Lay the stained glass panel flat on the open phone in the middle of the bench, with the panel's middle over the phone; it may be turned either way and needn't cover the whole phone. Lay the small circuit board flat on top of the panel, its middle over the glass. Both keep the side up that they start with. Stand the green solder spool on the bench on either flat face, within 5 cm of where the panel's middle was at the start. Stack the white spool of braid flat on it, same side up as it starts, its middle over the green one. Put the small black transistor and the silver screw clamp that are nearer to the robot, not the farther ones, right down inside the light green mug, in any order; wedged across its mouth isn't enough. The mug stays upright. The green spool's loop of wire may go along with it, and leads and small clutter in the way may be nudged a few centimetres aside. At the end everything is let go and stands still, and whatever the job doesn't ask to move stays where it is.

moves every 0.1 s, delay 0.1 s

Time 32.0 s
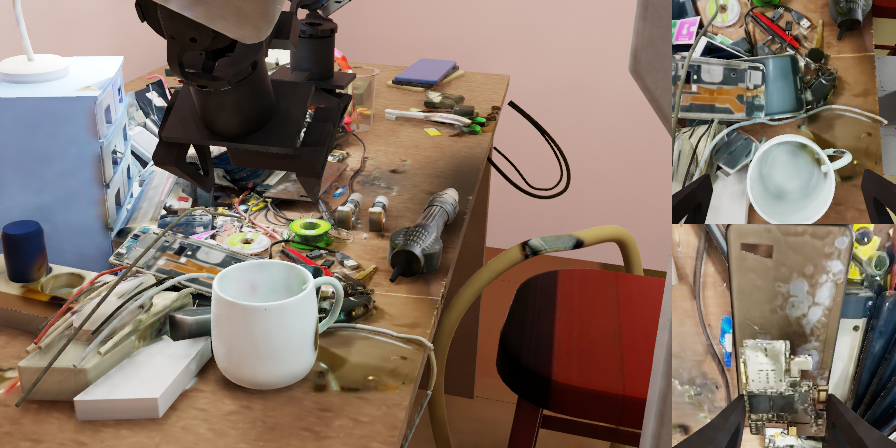C524 R490599537498600500403498524047e579498580 L483571429513585552597501475089e504486304

R494510501e501520494
R494511501e504525493
R497513498e504524493
R503517497
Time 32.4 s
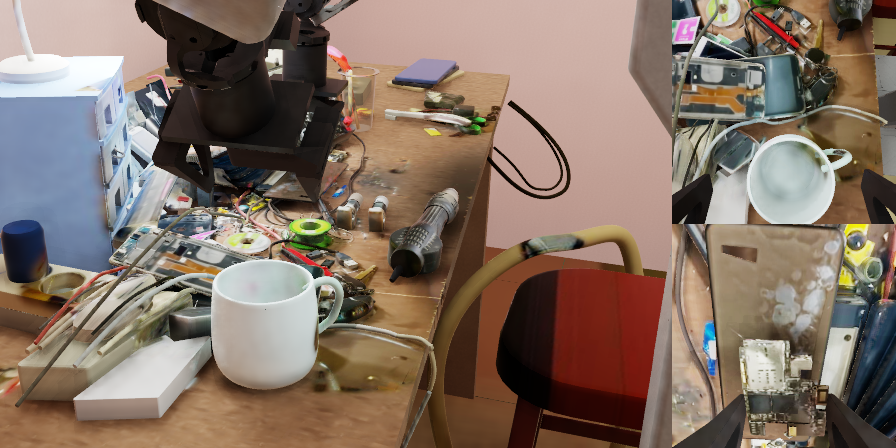C524 R487601538497600500403497524047e579502579 L483571429513585552597501475089e504486304

R505512498
R500507499
R497505499e504516495
R496506499e505518494
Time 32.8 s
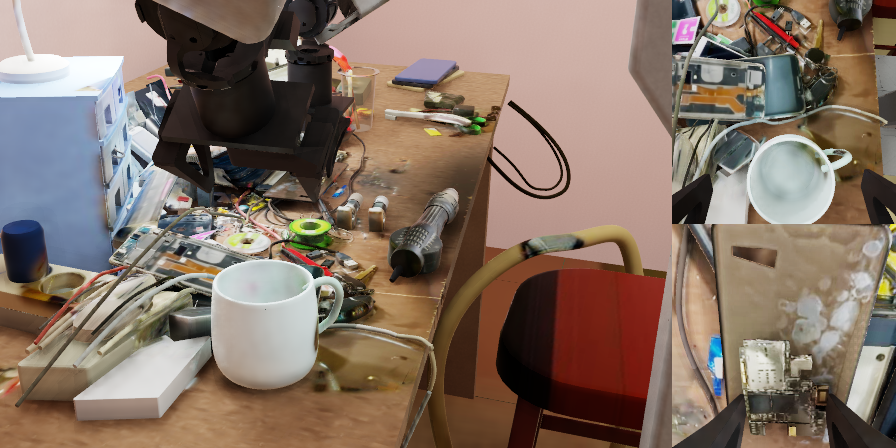C524 R489606538500600500403500524047e580507577 L483571429513585552597501475089e504486304

R501509497
R508511497
R505505498
hold
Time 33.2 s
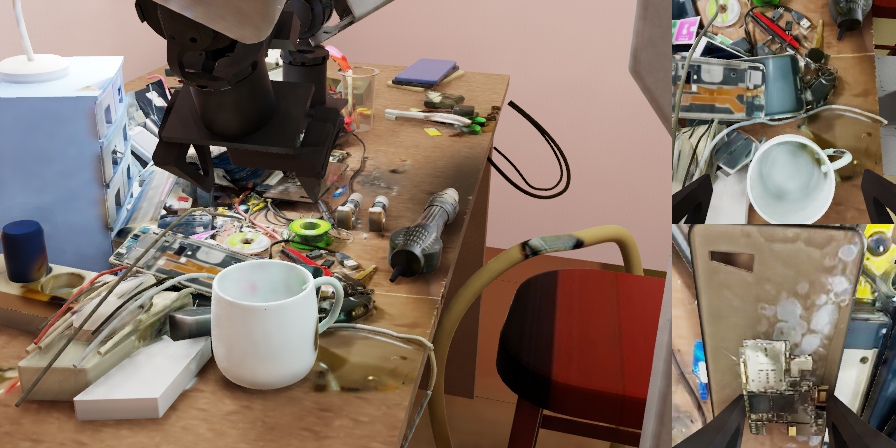C524 R488607537499600500403499524047e581510576 L483571429513585552597501475089e504486304

hold
hold
R500501500500500500514
R500500500500500500508
R500500500500500500505
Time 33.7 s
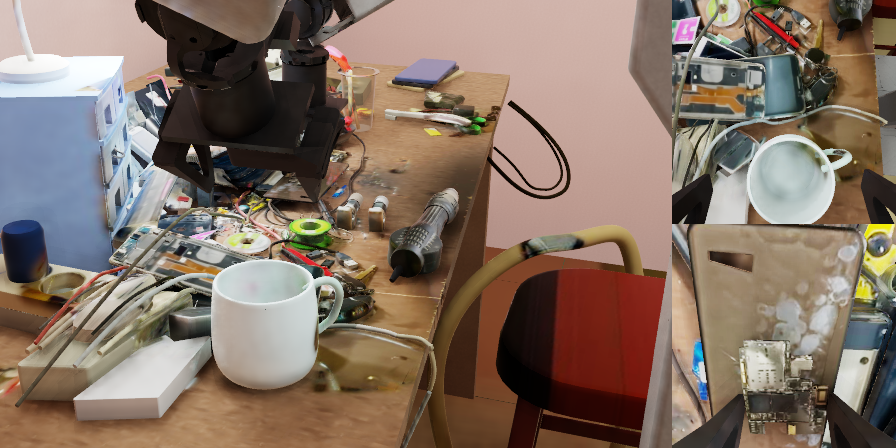C524 R488607537499600500403499524053e581510576 L483571429513585552597501475089e504486304

hold
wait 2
R500495500
R500491500
R500479500
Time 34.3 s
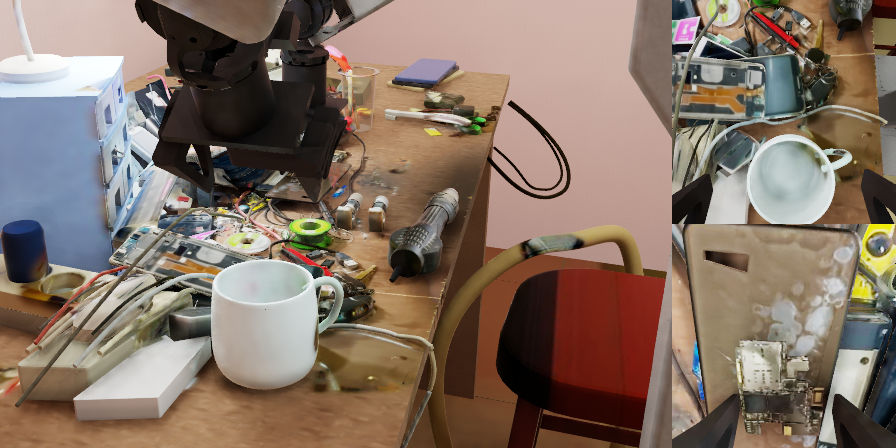C524 R488607537499600500403499524055e581510576 L483571429513585552597501475089e504486304

R499469498
R498473490501499501506e503496503
R497481480501499501506e499503499
R502494469
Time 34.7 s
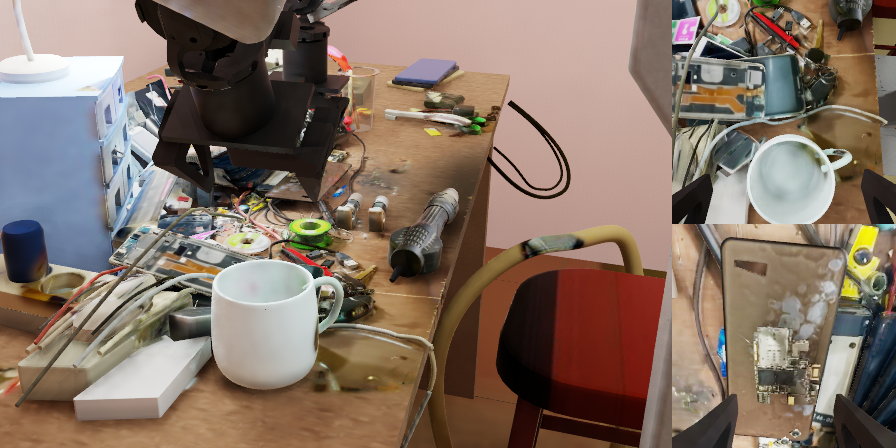C524 R487598535498600501403498523059e581508577 L483571429513585552597501475089e504486304

R507503462499498499500
R505503461499497499500
R501500464
R499498465500498501500
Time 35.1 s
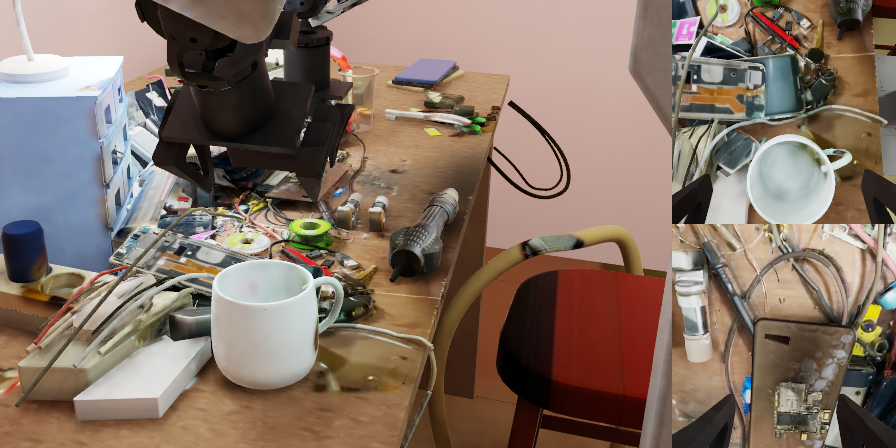C524 R490598522500600500402500521060e578511575 L483571429513585552597501475089e504486304

R500498464
R501498464499498501500
R501499465
R501500477
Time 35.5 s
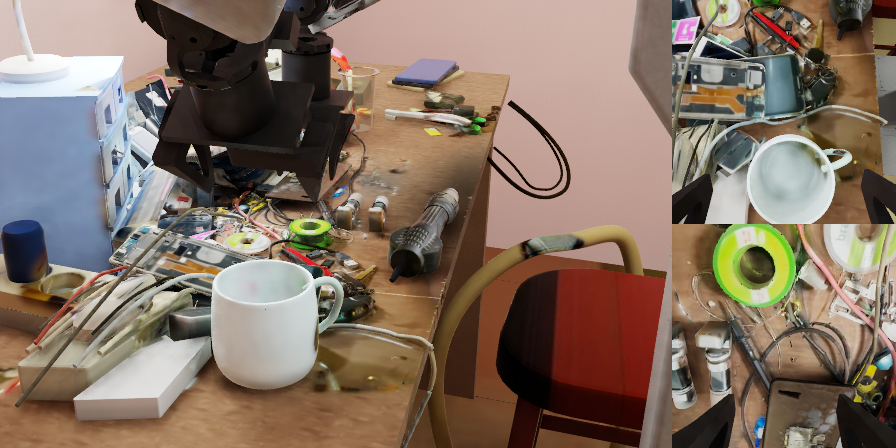C524 R490597509499600500402499519060e573514572 L483571429513585552597501475089e504486304

R500500481500498500500e495511492
R500499481e495511492
R503501479
R501499482
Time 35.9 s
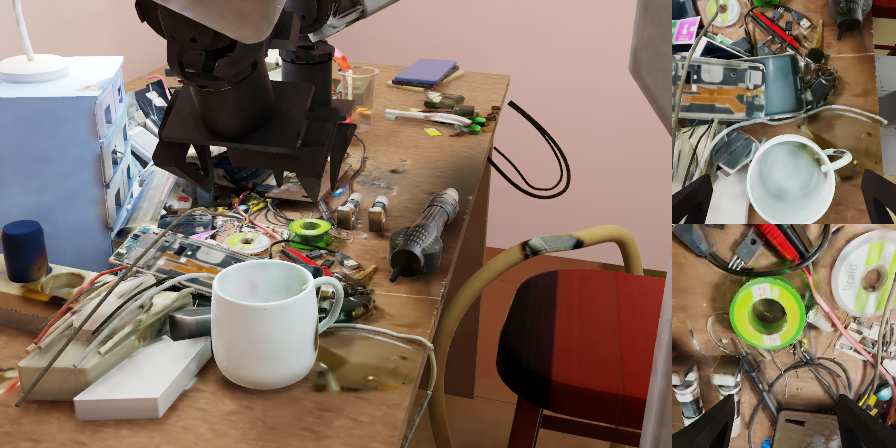C524 R490598501499600501402499518060e571517569 L483571429513585552597501475089e504486304

R500502489
R500505493
R500506494
R500506494
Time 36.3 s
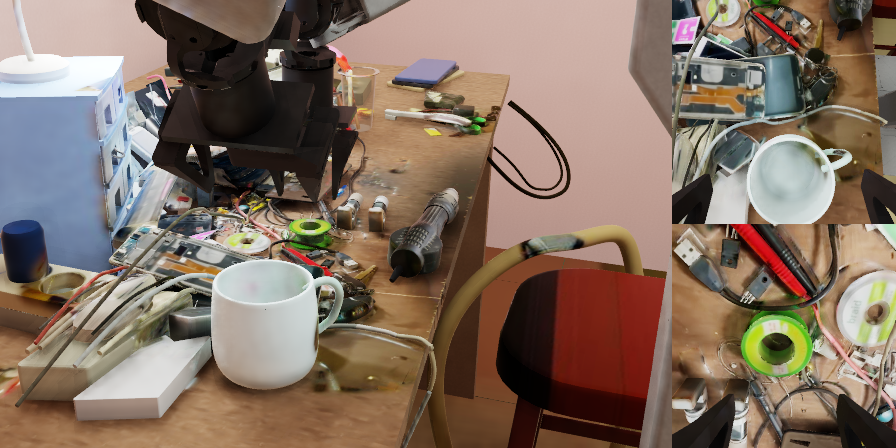C524 R490599497499600500401499517060e569519567 L483571429513585552597501475089e504486304

R499506495
R499505496500499500500e502509495
R500505496e502510495
R502505496
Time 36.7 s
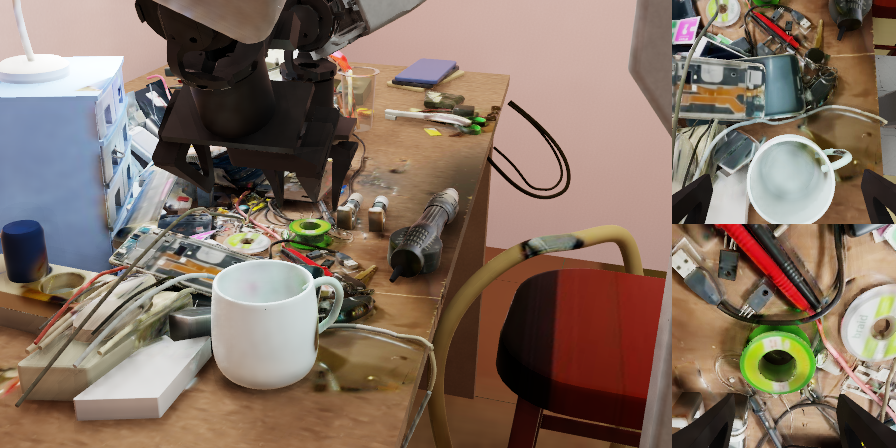C524 R490602495499600500401499516060e569521565 L483571429513585552597501475089e504486304

hold
R498498500
R498498501
R498498501
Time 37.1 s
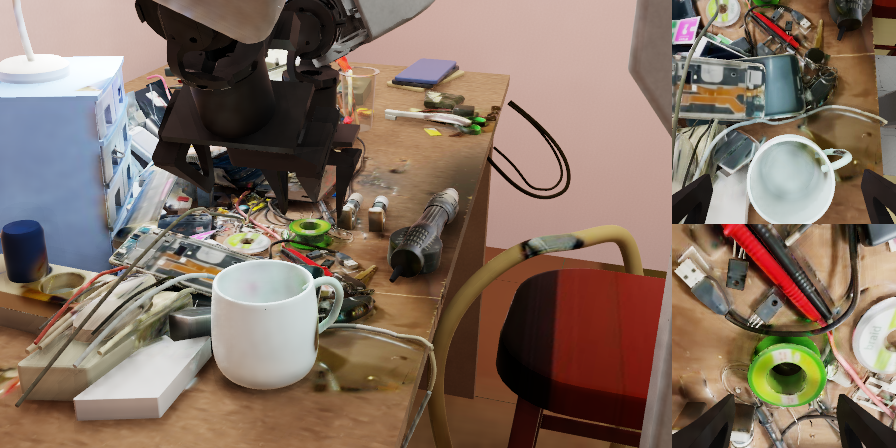C524 R491603494500600500401500516060e569523564 L483571429513585552597501475089e504486304

R498498501
R498498501
R499499501
R499500497
R498501494
R498502494
R499502496
R500507499
R500512500
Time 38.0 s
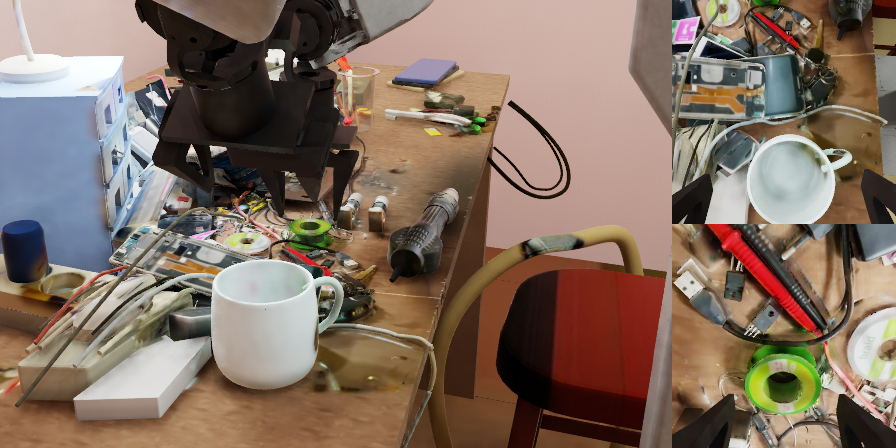C524 R490603493500600500401500515060e569524563 L483571429513585552597501475089e504486304

R501513499e505512494
R502510497e505512494
R504508496
R502505498
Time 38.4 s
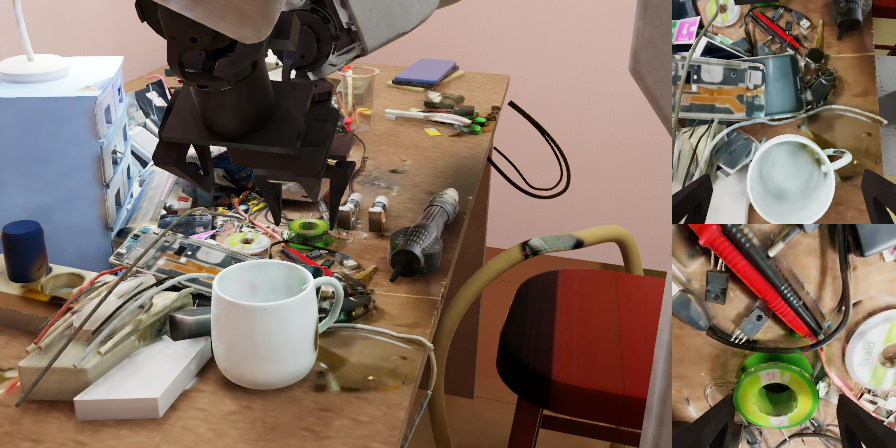C524 R490607493499600500401499516060e570527562 L483571429513585552597501475089e504486304

hold
hold
R500500499500500500476
R500500498500500500476
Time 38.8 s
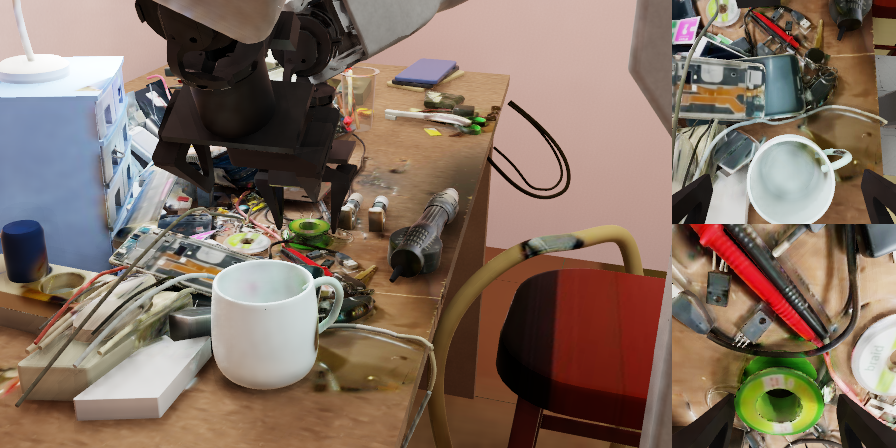C524 R490608493499600500401499516055e570527562 L483571429513585552597501475089e504486304

R500500499500500500487
R500500499500500500490
R500500499500500500490
R500500499500500500490
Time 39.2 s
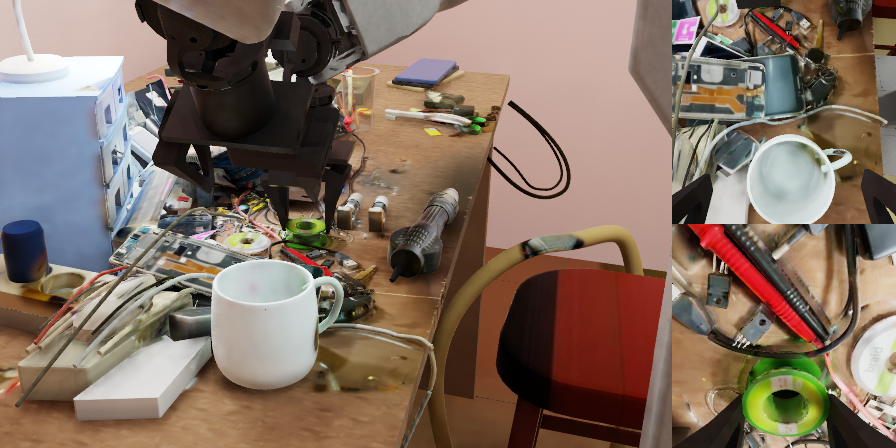C524 R490608493499600500401499516047e570527562 L483571429513585552597501475089e504486304

R501497502
R502494504
R503486506
R503479506
R503476506e506493508
R502476506e506494507
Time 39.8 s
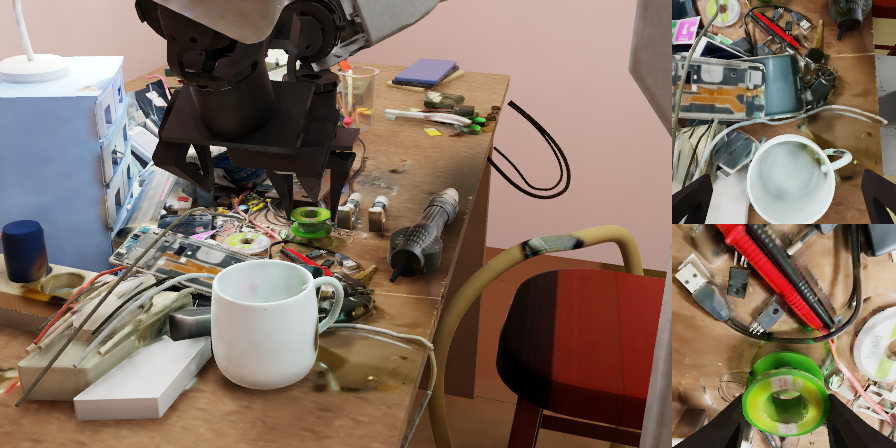C524 R491603493500600500401500515047e570525563 L483571429513585552597501475089e504486304

R501485503
R502496502
R503501502
R503501502
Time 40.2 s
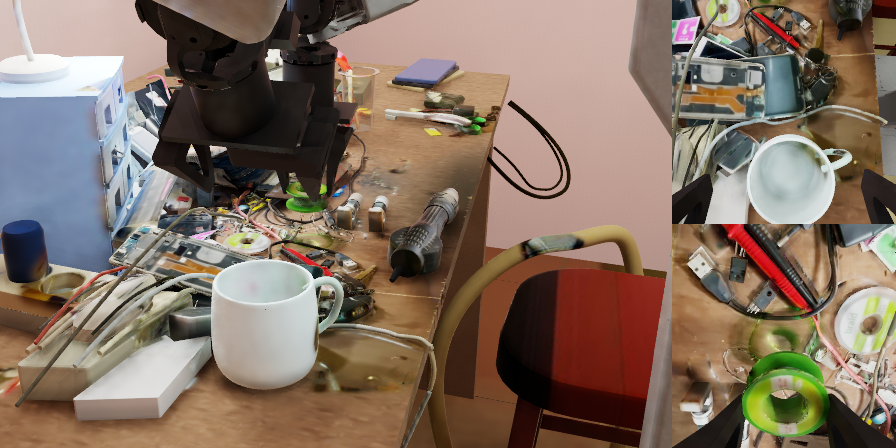C524 R490597494498600500401498515047e572523565 L483571429513585552597501475089e504486304

R502500501
R502500501
R502500501
R502500502
R502500502
R501501501
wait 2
R508500512
R514500523
R519501531
R520502533
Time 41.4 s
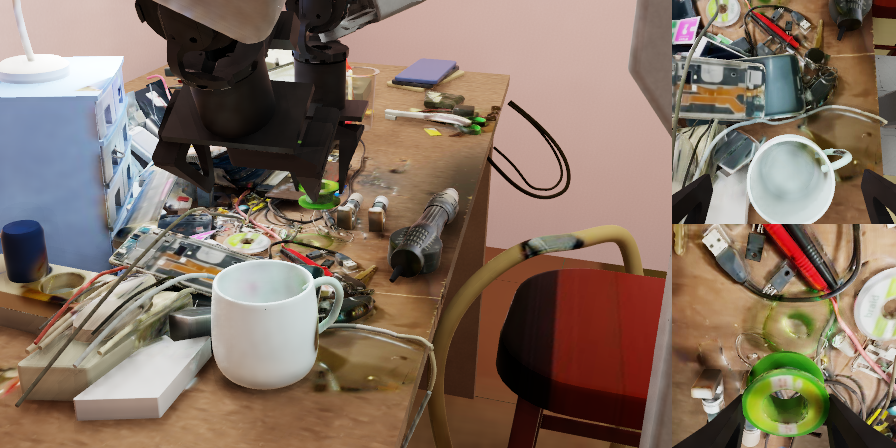C524 R495597499499600500401499515047e576522568 L483571429513585552597501475089e504486304

R518500530
R518500529
R518500529
R519500530e530493511
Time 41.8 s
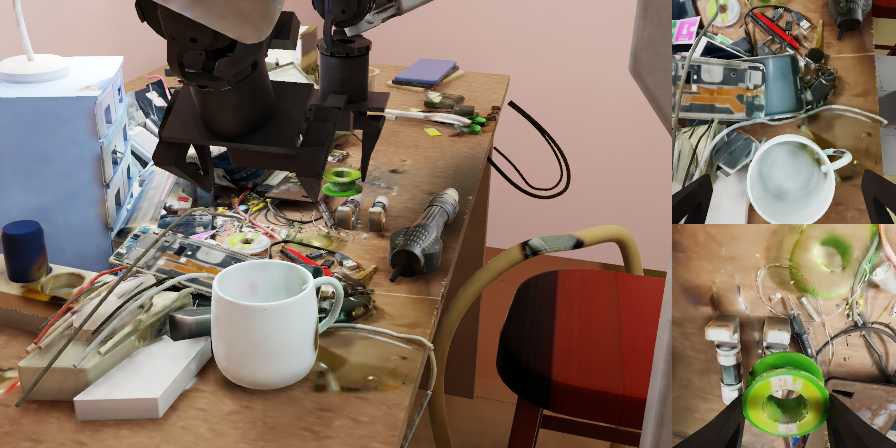C524 R501598511499600500401499515047e586518573 L483571429513585552597501475089e504486304

R519500530e530492511
R521502530
R522503529
R520501529
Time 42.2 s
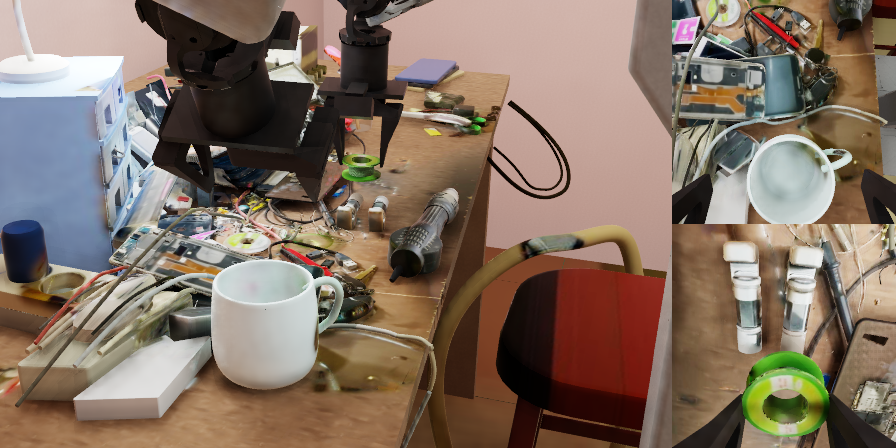C524 R507597522499600500401499516047e596515578 L483571429513585552597501475089e504486304

R520501529
R519500529
R518499530
R518500529
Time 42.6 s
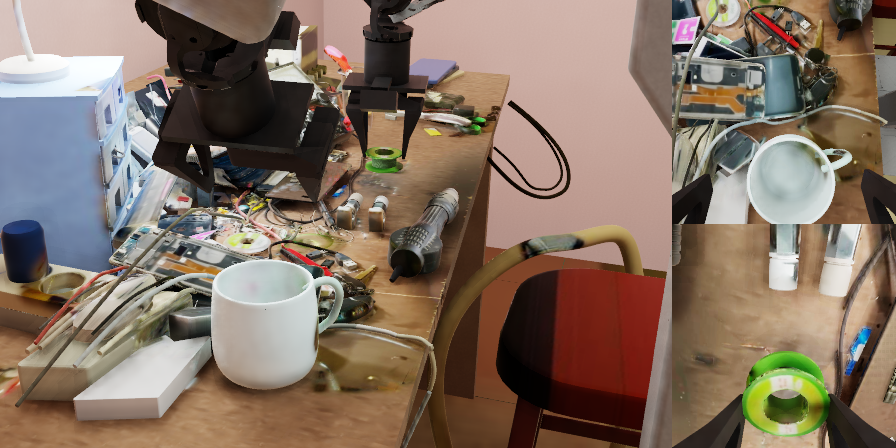C524 R515598533500600500401500515047e606510581 L483571429513585552597501475089e504486304

R517505526
R516509521
R513510515
R508511510
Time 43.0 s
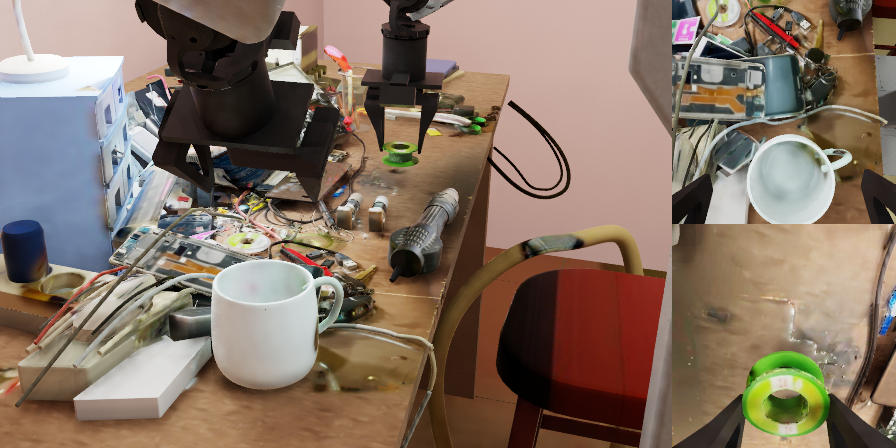C524 R520600541499600500401499515047e613506583 L483571429513585552597501475089e504486304

R505512506
R503511503
R503509502
R503508502
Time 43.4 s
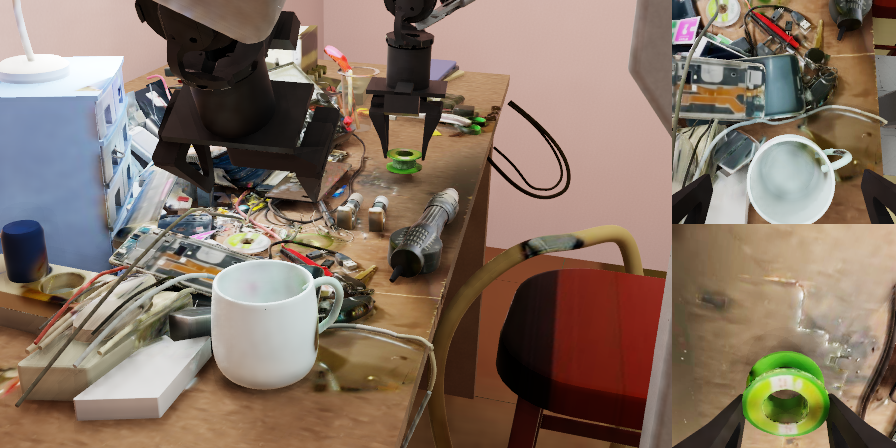C524 R522604544499600501401499516047e614506583 L483571429513585552597501475089e504486304

R502505501
R501505500
R500507499
R500509498
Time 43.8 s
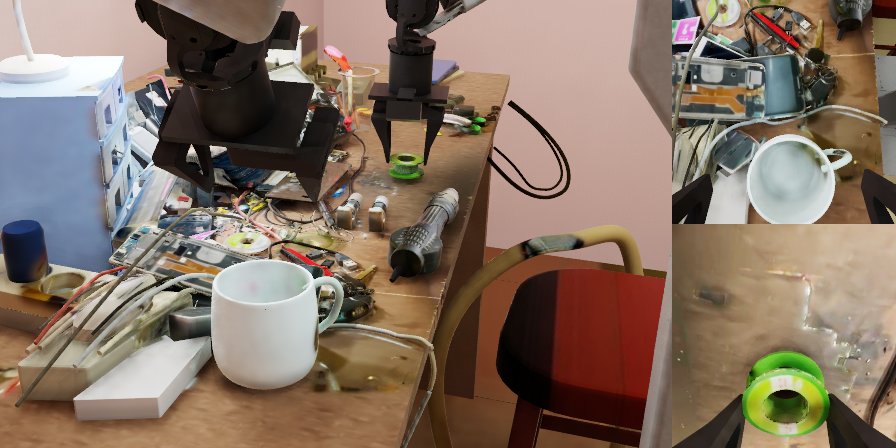C524 R522606545499600501401499516047e614507582 L483571429513585552597501475089e504486304

R500506497
R500503498
hold
hold
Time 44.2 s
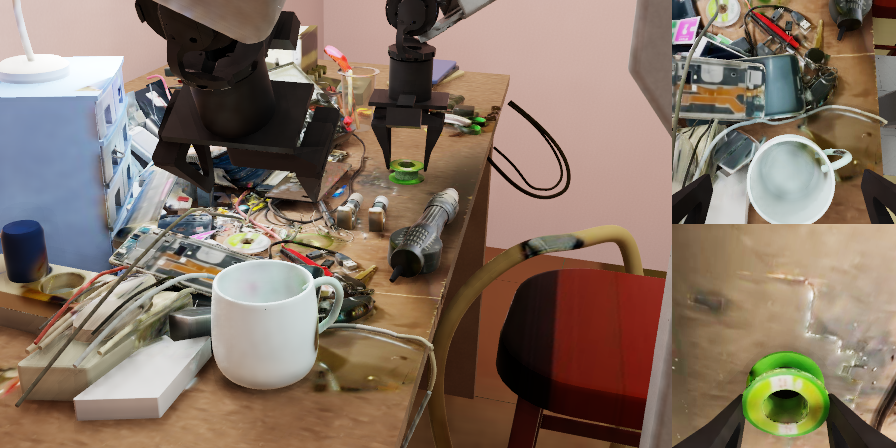C524 R523607545499600501401499516047e614507582 L483571429513585552597501475089e504486304

hold
R499501499500500500517
R500501499500500500517
R500500499500500500513
hold
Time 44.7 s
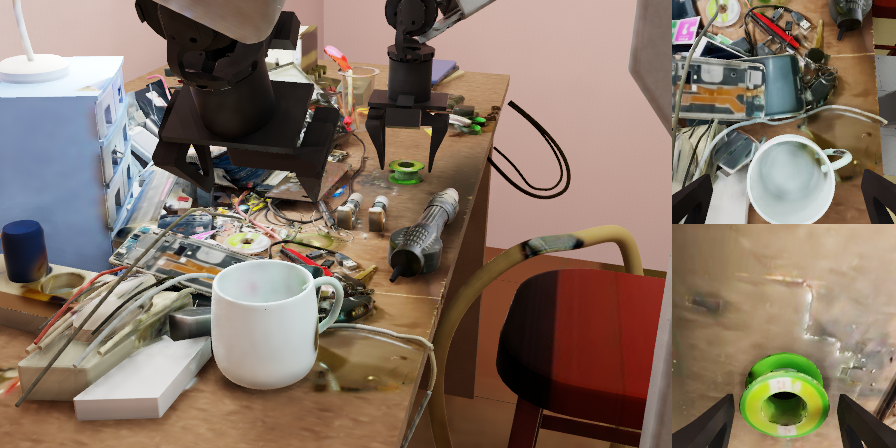C524 R522608545499600500401499516062e614508582 L483571429513585552597501475089e504486304

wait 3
R500494500
R500487500
R500480501
R500475502
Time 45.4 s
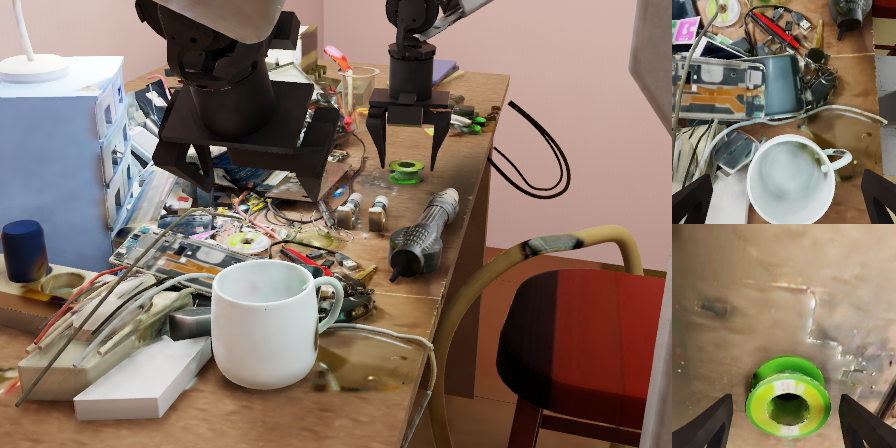C524 R523606544500600500401500515063e614507582 L483571429513585552597501475089e504486304

R497474499499504502500
R493475495498507502500
R492484488496511503500
R490492485495515504500
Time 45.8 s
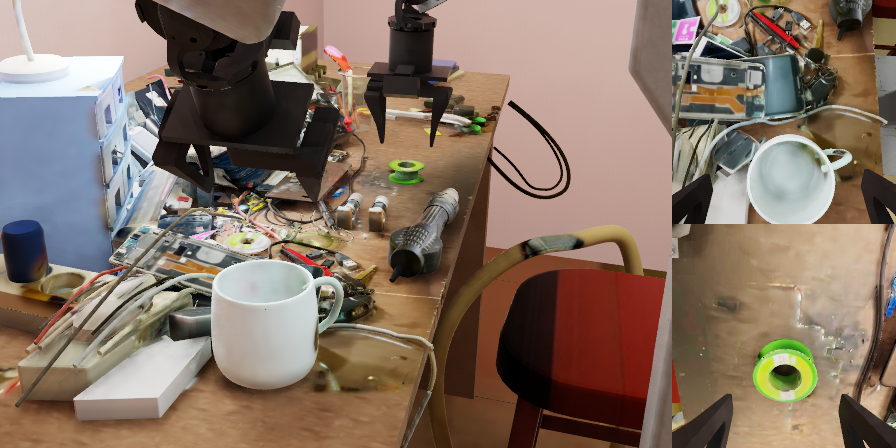C524 R521597542498600498403499522063e616504583 L483571429513585552597501475089e504486304

R490497482494517504500
R492501479494517503500
R492501476493516503500
R492501475493516503500
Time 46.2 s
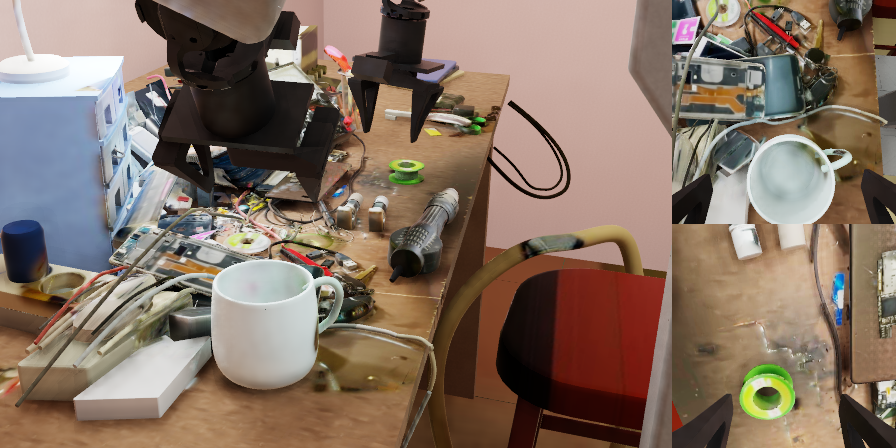C524 R516594537490599492411494546063e616506583 L483571429513585552597501475089e504486304

R493502477493516503500
R491501477493516503500
R492502476493516502500
R493503475493516502500
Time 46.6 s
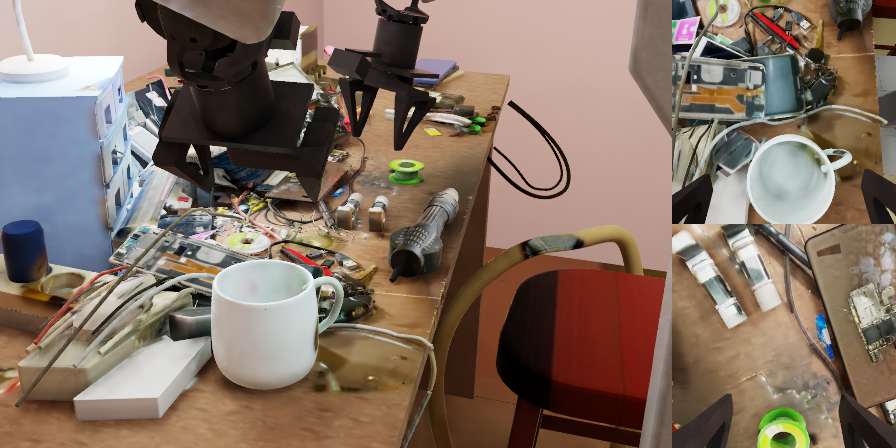C524 R511593529481597486426495567063e616511580 L483571429513585552597501475089e504486304

R493503475493516503500e490498501
R487497478493517504500
R478491481495518506500
R479496477496517505500
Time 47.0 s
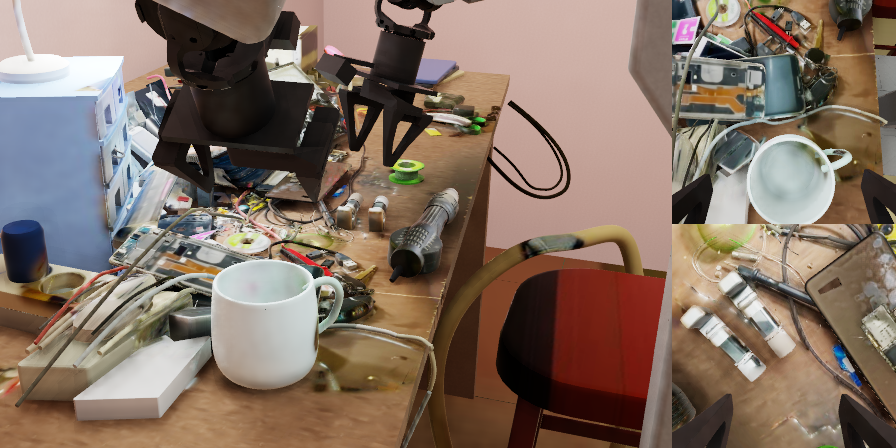C524 R507594521472595484445498583063e614515579 L483571429513585552597501475089e504486304

R485504468496515502500
R485506465497514501500e481526486
R481504466497514502500
R474499469498515504500
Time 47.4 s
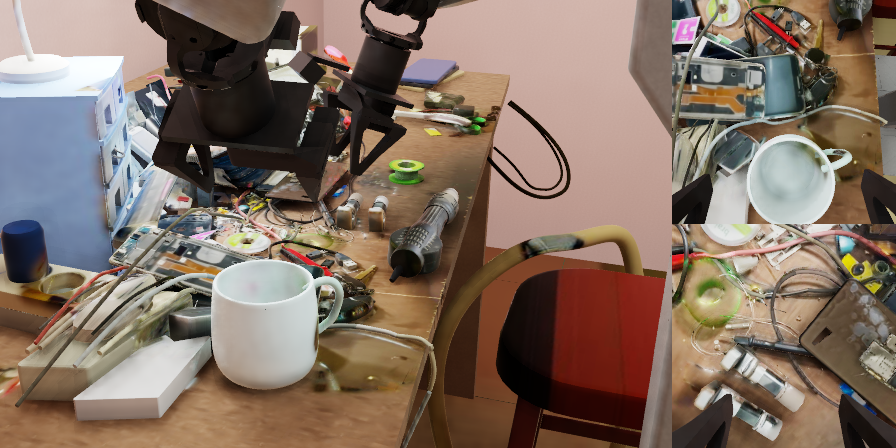C524 R500595512466593489466498594063e609523574 L483571429513585552597501475089e504486304

R474500470498515504500e473523482
R480506466497514502500e470517484
R477503470498514502500
R467495476499516505500
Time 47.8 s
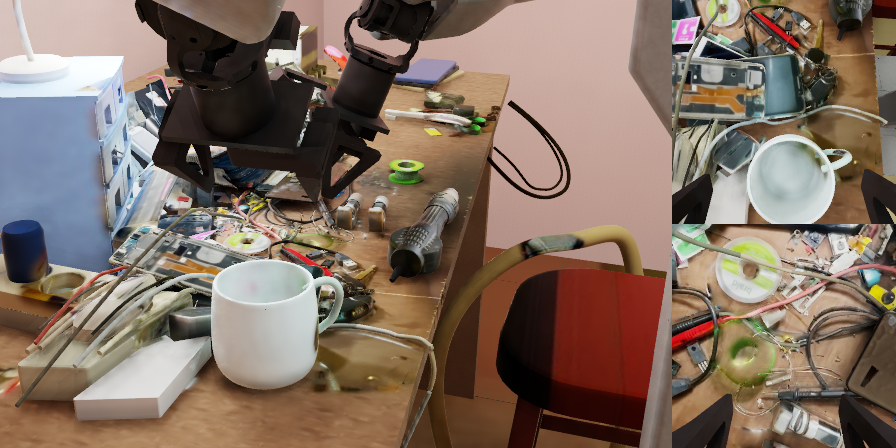C524 R492597500461592496486499599063e600532567 L483571429513585552597501475089e504486304

R480497480498509503500e477507490
R489503480498507502500e478501494
R488502488500509502500
R479496494501511503500
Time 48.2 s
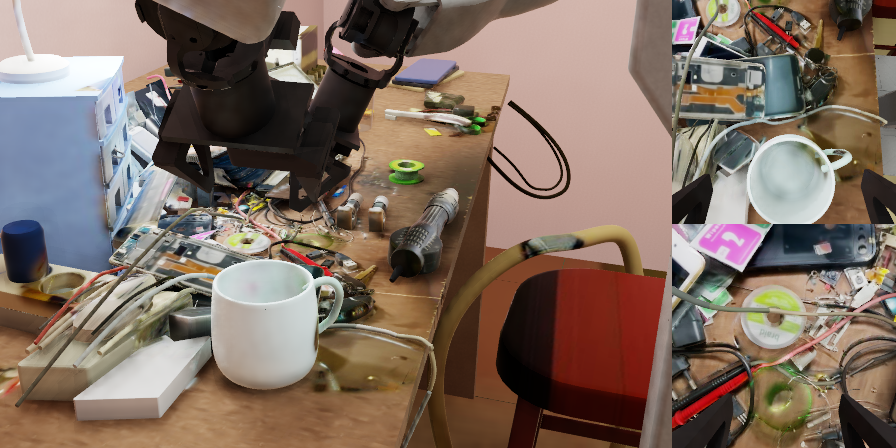C524 R486598493457590501502500600063e590536563 L483571429513585552597501475089e504486304

R481492492500507503500e442447518
R481496497501507503500e451456514
R481500500501506502500e459465508
R483503502501505502500e467475504
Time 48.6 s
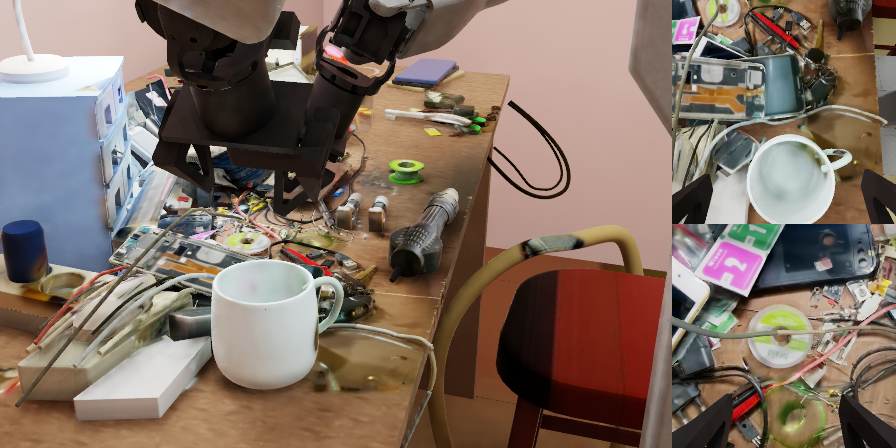C524 R483598490456590503508501600063e580529565 L483571429513585552597501475089e504486304

R483502502501504502500e477485500
R485499501
R490501498
R494505497
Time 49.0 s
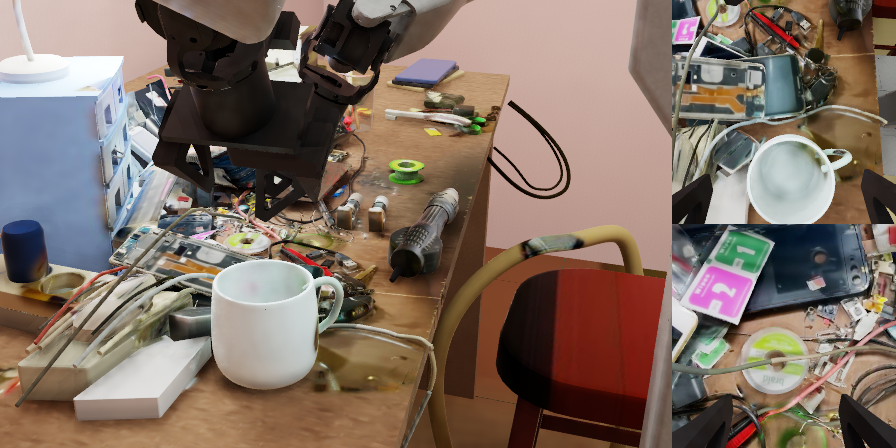C524 R478599491454589506512499599063e573524565 L483571429513585552597501475089e504486304

R497505498
R499502498
hold
hold
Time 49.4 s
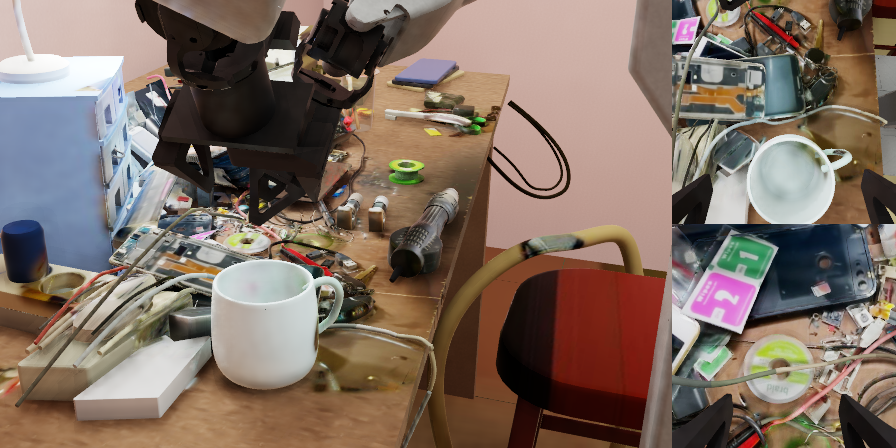C524 R477600490455589506512500599063e572524564 L483571429513585552597501475089e504486304

hold
R501503497
R503505494
R503505495
R501504498
R494509501
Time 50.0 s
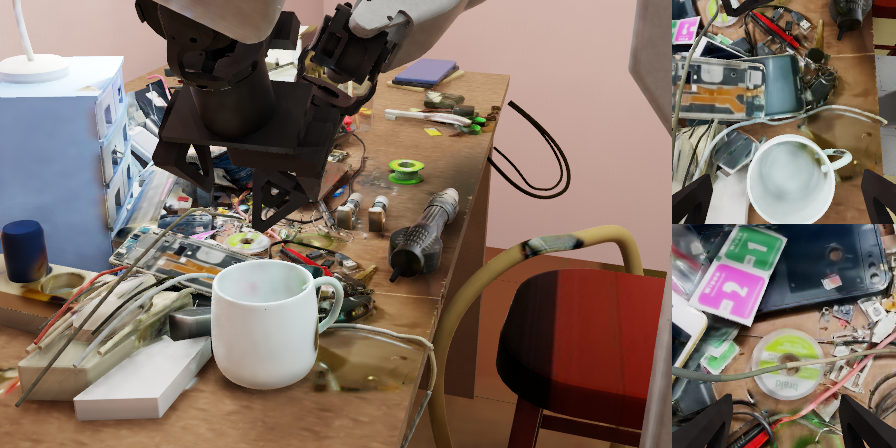C524 R478602488455589505512500599063e571525563 L483571429513585552597501475089e504486304

R490516503
R491517501
R494515499
R495510499
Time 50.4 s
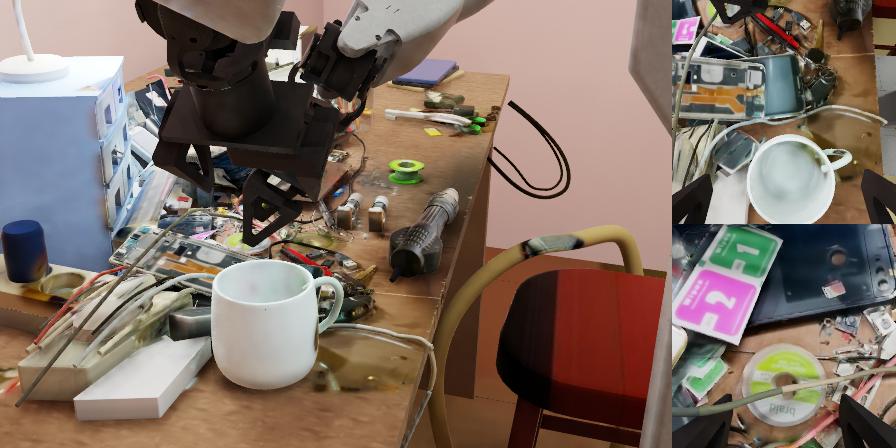C524 R474607489455589506512500599063e570527562 L483571429513585552597501475089e504486304

R495507500
R497505501
R498503501
hold
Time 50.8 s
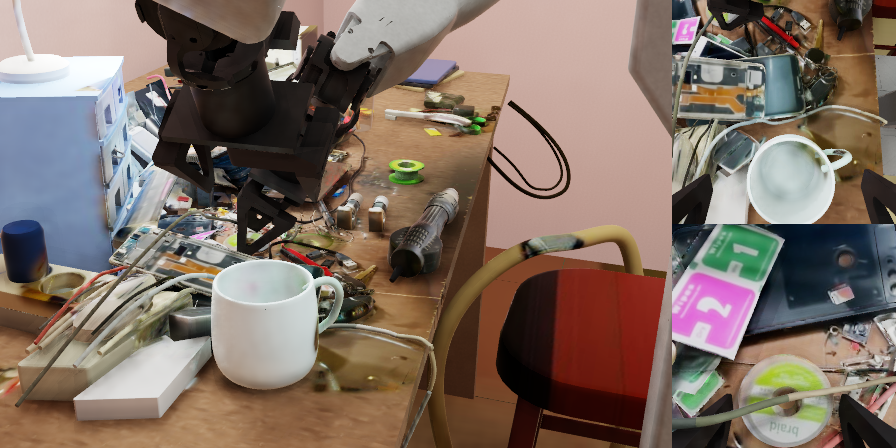C524 R473610489455589506512500599063e569528561 L483571429513585552597501475089e504486304

hold
R500500499500500500480
R500500500500500500480
R500500500500500500490
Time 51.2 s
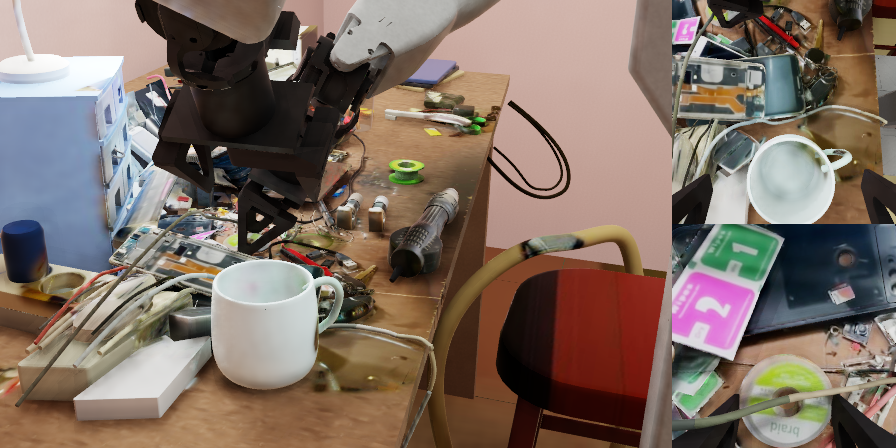C524 R473609489454589506512500599048e569528560 L483571429513585552597501475089e504486304

R501502501
R501502501
R501502502
R504499502
R506496502
R511494504
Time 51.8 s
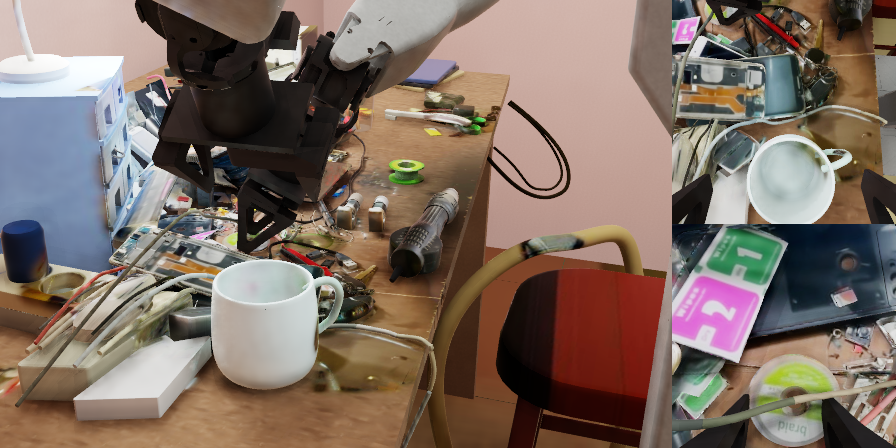C524 R473609489454589506512500599043e569528561 L483571429513585552597501475089e504486304

R516494507
R518495510
R518497510
R518495509
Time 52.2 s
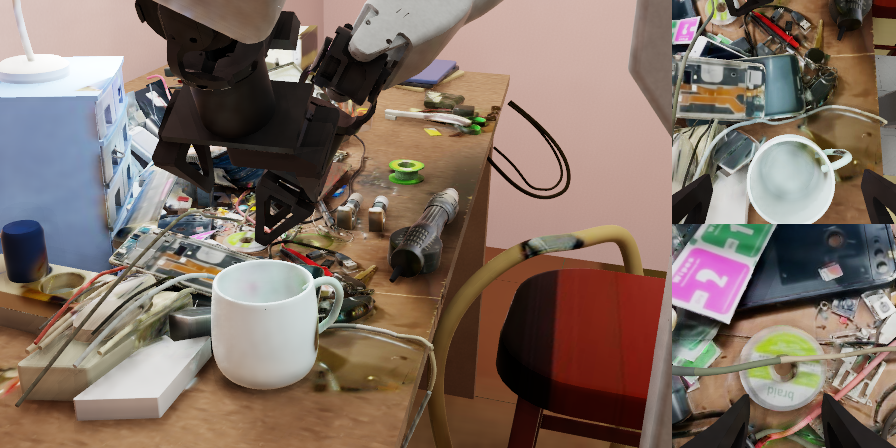C524 R478607490454589505512500599043e573526564 L483571429513585552597501475089e504486304

R517494509
R513485508e516495510
R510477507e514493510
R509473505
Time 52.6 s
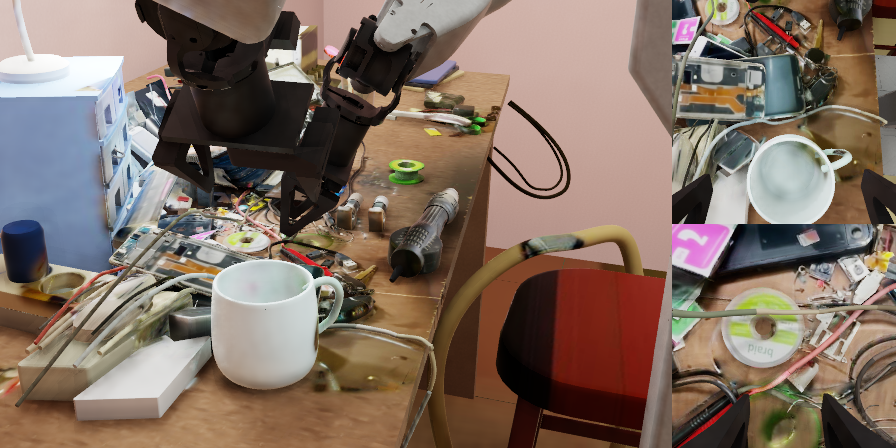C524 R485605493455589506512500599043e578525567 L483571429513585552597501475089e504486304

R508472505
R503481505
R499490504
R499496502
